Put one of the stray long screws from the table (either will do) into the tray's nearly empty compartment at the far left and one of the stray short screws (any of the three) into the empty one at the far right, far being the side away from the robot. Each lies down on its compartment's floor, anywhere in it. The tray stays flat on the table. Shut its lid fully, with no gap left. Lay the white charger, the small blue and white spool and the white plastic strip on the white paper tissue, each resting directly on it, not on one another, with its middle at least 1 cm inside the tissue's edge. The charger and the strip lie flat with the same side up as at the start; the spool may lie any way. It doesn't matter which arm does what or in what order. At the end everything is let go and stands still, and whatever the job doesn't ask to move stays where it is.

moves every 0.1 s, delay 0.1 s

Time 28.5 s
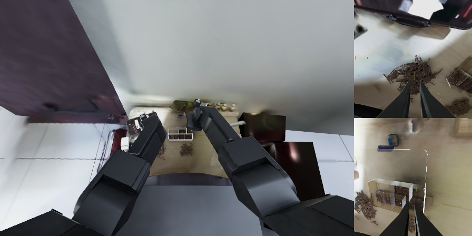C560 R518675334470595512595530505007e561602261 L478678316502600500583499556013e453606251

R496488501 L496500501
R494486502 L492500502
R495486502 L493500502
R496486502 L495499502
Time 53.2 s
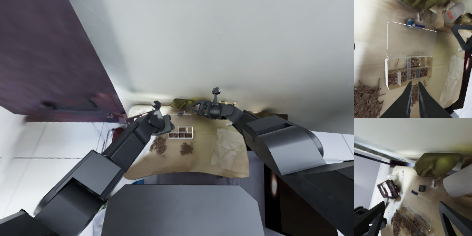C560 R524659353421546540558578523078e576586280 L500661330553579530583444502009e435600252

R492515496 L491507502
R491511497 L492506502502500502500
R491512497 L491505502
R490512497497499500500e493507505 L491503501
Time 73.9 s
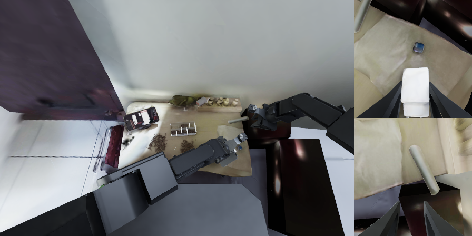C560 R587661338470594516518489598034e611564277 L555668303552581525545498411036e463599264

R511503521497484492500 L497511505
R513504519497484491500 L497503506
R509502512498492494500 L495502504
R509502510498493494500 L495502504
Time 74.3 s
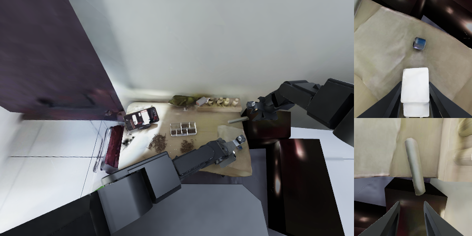C560 R589661345476597507495492600034e597559292 L556670303552581525545498411036e466598265

R511502509498490495500 L495501504e498497507
R512501513499491492500 L495502504e498496508
R505499512500496495500 L496501504
R507499505499500497500e475504509 L495502503
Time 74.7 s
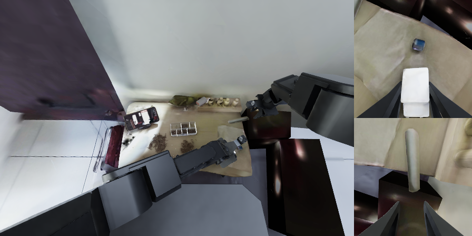C560 R590663348478598502481493598034e584559299 L556670303552582525544500410036e465598266

R511502501499501497500 L495501502
R511504504 L496501502
R510504504501500498500
R509506503 L502501500
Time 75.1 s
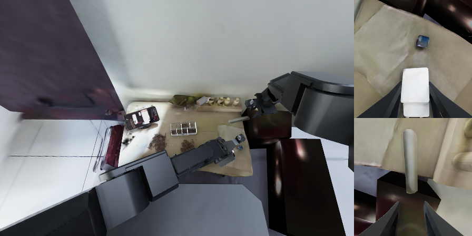C561 R591664348480598502481494598034e578562299 L554671303552582525544500410036e463600265

R507507502499500498500 L502501499
R503505503499498498500e504507501
R502507506e505508501 L503501499
R497507506 L504501499e498507506
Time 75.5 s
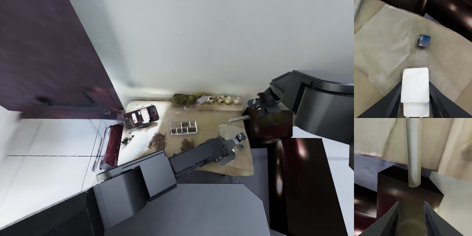C560 R594661349483599500478496598034e579559301 L555666304551582526545501411036e463598266

R501506503 L504501499e499504506
R503504503 L502501500
R499502502 L502501497
R497501502 L501501497
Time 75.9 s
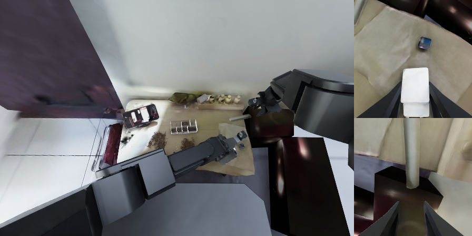C561 R598663349482598501480495598034e581562301 L558667305552581525544499410036e464600269

R498499503 L500501498
R497499503 L500500497
R498498503 L500500498
R498499502 L500500498
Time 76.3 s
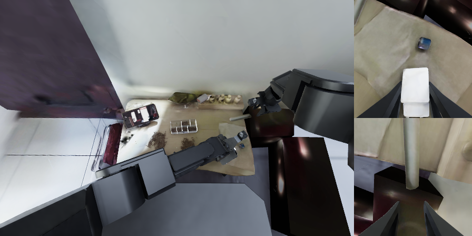C561 R597663349482598501480495598034e581562301 L558667305552582525544500410036e464600269

hold
hold
hold
hold
R501504500 L501500499500500500520
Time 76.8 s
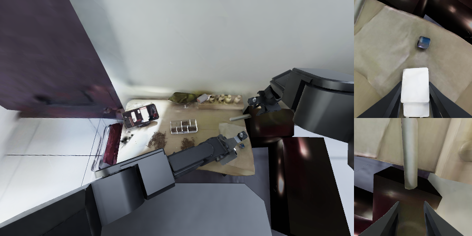C561 R597662349482598501480495598034e581562301 L558667304552582525544500410036e464600269

R501507500 L501501499500500500520
R502509500 L502501500500500499515
R502507501 L501502501
R502507501 Le498506503
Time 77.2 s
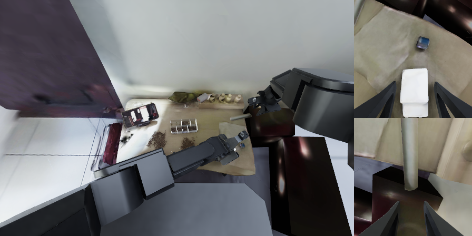C561 R597663349482598501480495598034e581562301 L558666304552582525543500410055e463600269

R501507500
R502509501
R502510500 L501499502
R502511500 L502498502
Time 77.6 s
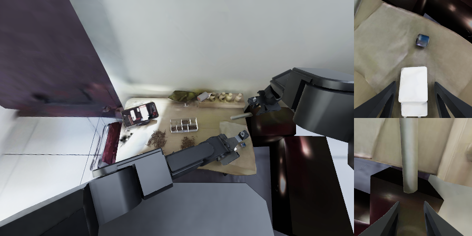C562 R590660347482598501480495598034e575559299 L552661301552582525544499410055e456598266

R502511500 L501499503
R502511500 L501499503
R502509500e502508499 L501499503
R498510499e501509499 L501500503
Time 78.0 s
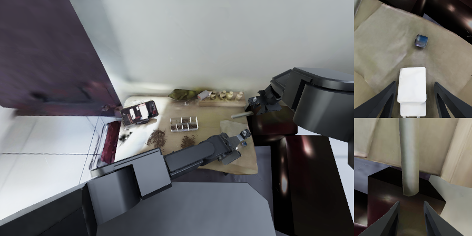C561 R595660349482598501480495598034e579559300 L556658302552582525544500410055e460597268

R494511499 L500499502e499500507
R487509497 L494487498e490497504
R482507495 L488474496
R481507493 L482468493
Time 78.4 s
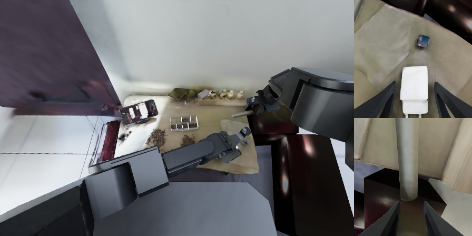C561 R594660350484599502479495598034e578558300 L555654303551582525544499410055e458596269

R488502492 L489474495
R490503489 L488473494501499499500
R495503490499501501494 L478477494499496500500
R495505490499501502494 L469478495500495499500
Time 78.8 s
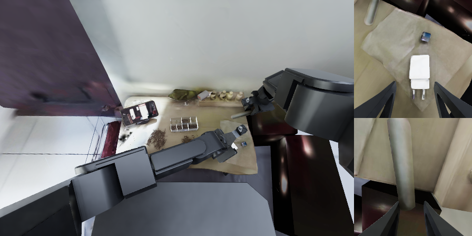C561 R592663350484599502478494597033e578561301 L551650302551582526546500411055e452598269

R497507490 L463485498500494500500
R500508489e506503496 L465486497500494499500
R502509488498501498500e515502494 L468484497500494499500
R489505497501508508500e520501494 L467485497500494499500
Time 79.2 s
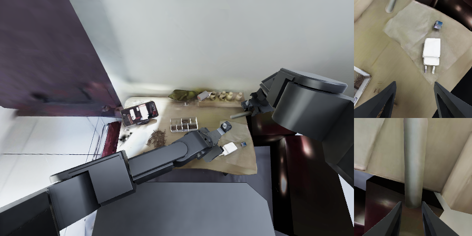C561 R590665349483599502480494598029e575562301 L535645303548582531554500416055e438598264

R502501496 L466485497500494500500e472499480
R505504493 L465485497500494500500e472499479
R504506492 L466486498500493499500
R503506492498500500485e500505498 L465486498500494499500
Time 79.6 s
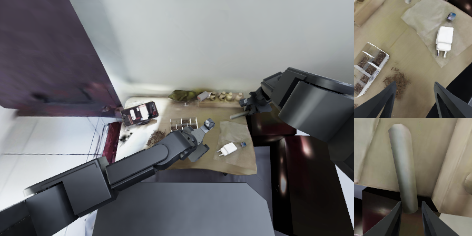C561 R590665351482598503479493598029e578562301 L521641303545582535561500421055e427598258

R504507491498500500485e499505498 L464486499500494500500
R506505492498500499492 L468488497499494500500
R506505492498499499493 L481491496500496499500
R501504495499501501494 L485492496499497499500
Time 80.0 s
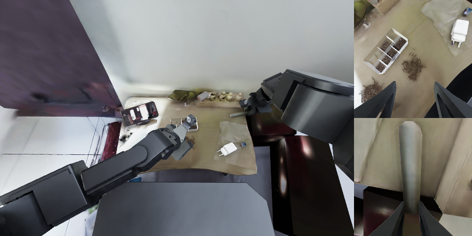C561 R591665349483598502479494598020e579563300 L510638304542582539567501426055e418596254

R499504496499501501494 L485493496499497499500
R499504496499501500494 L483493498499497500500
R500503496499500500504 L485496496499497500500
R499503497 L490497496
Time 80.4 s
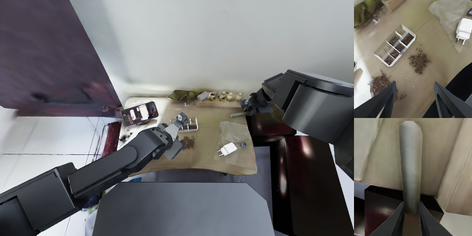C561 R591665349482598502479494598020e579563300 L503636304541582541570501428055e414594252

R499503497 L492498495
R499503497 L492498497499498500500
R499503497 L492498497
R499503498 L493499496
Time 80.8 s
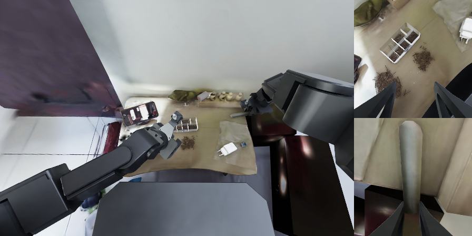C561 R591665349482598502479494598020e579563300 L500634304540582542571501430055e411593250

R499503498 L492499496499499500500
R499503498 L494500496
R499503498 L498500496
R499503498 L500501496
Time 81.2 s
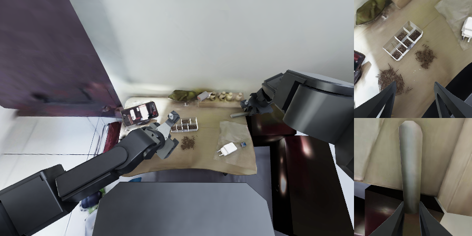C561 R591665349482598502479494598020e579563300 L498634304540582542572501430055e410592250

R499503498 L500501496
R499503498 L500501496
R499503498 L500501496
R499503498 L500501497
